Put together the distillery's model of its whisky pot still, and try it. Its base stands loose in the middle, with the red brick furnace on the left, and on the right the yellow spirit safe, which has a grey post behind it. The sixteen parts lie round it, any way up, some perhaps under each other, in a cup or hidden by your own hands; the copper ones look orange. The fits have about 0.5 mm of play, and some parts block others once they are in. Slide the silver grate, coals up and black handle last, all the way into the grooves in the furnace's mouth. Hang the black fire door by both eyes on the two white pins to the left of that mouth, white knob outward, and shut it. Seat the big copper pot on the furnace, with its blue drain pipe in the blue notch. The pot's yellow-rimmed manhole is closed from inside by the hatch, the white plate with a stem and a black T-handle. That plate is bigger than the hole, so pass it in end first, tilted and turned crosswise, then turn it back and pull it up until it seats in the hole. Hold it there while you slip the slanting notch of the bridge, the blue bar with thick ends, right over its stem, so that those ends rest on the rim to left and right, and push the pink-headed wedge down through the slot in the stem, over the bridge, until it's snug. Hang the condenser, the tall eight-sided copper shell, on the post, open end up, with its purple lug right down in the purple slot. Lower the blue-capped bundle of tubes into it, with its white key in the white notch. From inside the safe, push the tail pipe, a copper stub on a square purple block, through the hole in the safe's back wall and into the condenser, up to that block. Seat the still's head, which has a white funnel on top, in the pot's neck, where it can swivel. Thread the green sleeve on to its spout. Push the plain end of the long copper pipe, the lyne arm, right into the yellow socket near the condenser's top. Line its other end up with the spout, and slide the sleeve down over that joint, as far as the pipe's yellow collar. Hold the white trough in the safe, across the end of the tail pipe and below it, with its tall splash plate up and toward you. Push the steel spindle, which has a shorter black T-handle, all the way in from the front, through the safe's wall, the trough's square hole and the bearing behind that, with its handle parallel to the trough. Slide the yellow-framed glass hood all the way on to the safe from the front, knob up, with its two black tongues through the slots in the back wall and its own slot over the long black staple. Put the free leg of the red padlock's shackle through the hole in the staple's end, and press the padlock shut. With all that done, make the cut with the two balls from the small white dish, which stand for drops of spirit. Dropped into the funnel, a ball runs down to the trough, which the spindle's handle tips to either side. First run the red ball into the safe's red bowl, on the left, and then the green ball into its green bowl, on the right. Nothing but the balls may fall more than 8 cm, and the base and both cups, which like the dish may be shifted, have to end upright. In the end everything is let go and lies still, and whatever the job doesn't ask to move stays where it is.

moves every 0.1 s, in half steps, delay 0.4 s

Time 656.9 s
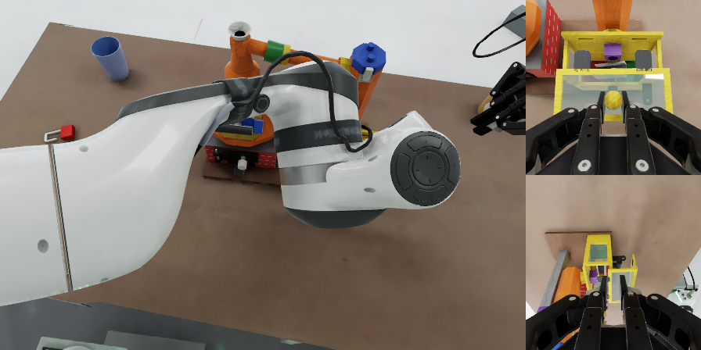C563 R592621333459591500489495401017e600559216 L545648329507587548599499487022e430570256

L499508504
L499512508
L500516510502500502490
L502516512
L504518513
L507520517
L509520517
L509522519
L512522520
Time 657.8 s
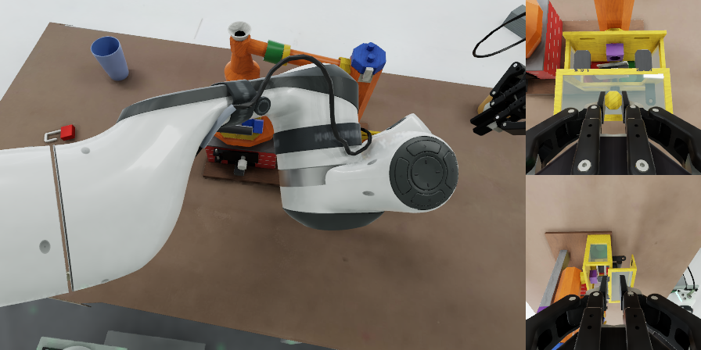C563 R592621333459591500489495401017e600559216 L544649330506587549599500487022e430570256

L513520518
L515518516
L517516515
L517514513
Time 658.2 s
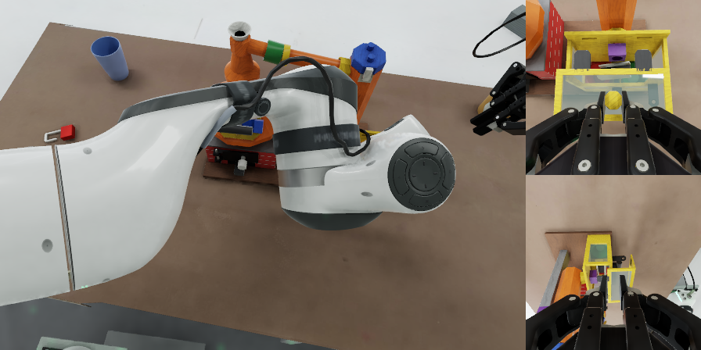C563 R592621333459591500489495401017e600559216 L543649330505587550599501487022e430570256

L517512513
L514508510
L511502506
L509498503
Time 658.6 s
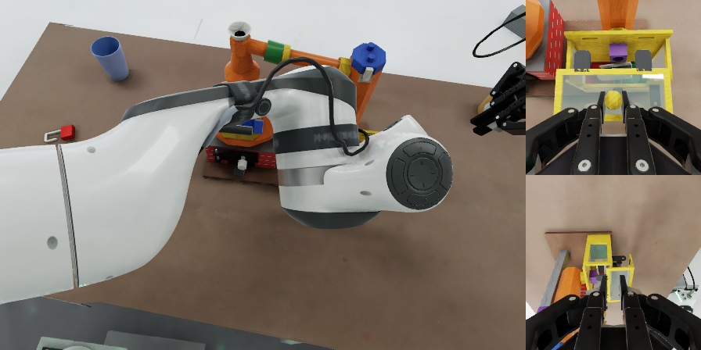C563 R592621333459591500489495401017e600559216 L543651331505587550599501487022e430570257

L504498501
hold
hold
hold
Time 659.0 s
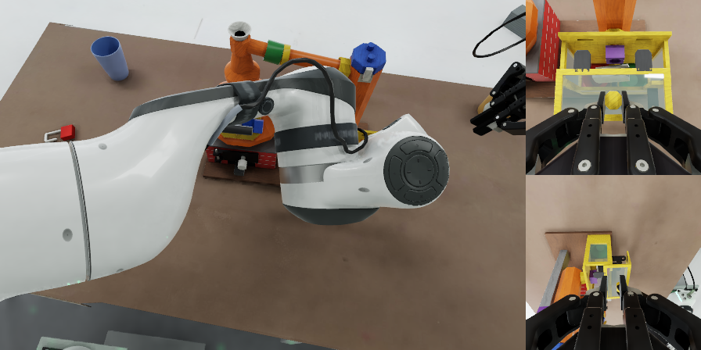C563 R592621333459591500489495401017e600559216 L545652332506587549599500487022e431571258

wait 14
L498498502
L499498504
L499498508
L500498510
L502500510
L502500512
L504500513
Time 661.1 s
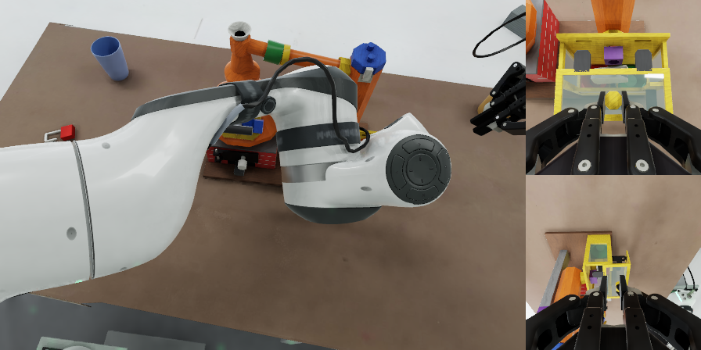C563 R592621333459591500489495401017e600559216 L545652333506587549599500488022e432571258

L505500515
L505500515
L505500515
L505500515
L505500515
L505500515
L503500514
L502500512
L502500510
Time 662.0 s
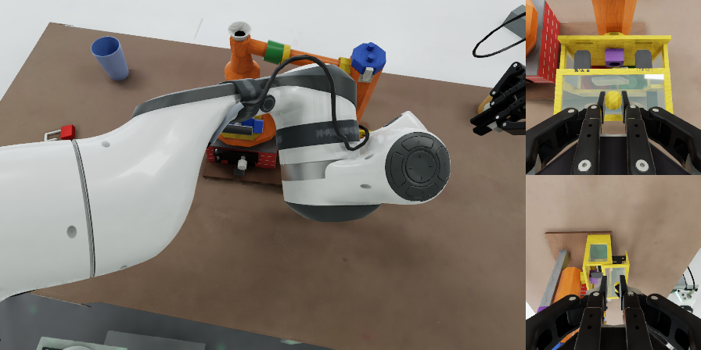C563 R592621333459591500489495401017e600559216 L545652334506587550599500488022e432572258

L502500510
L501500506
L500502502
L500504500
L500504500
L500506500
L500506500
L500506502
L501506504
L501506506
L501504508
L502504510
L503504514
L503504514
L503504514
L503504514
L502504512
L502504512
L502504512
L502504512
L502504512
L502502510
L501502508
L501502504
L500500500
L499500496
L499500492502500500490
L498502490504500501490
L498502488
L498502488
L498504488
L498504488
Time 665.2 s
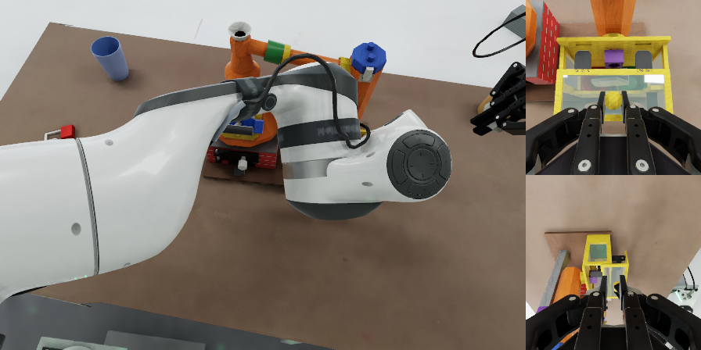C563 R592621333459591500489495401017e600559216 L546652334506587550599500487022e432572259

L497504486
L497504486
L497504486
L498504488
